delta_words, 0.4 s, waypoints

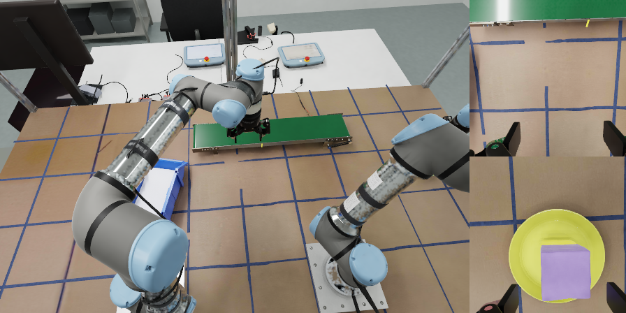R 886 926 642, 0 100 0, 7 0 -100, 88. L 32 753 547, 0 100 0, 100 0 7, 88. Camera 1093, -2 84 54, 100 2 0

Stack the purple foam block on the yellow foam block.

R left 1 up 64 near 1 tipaway 0 L right 0
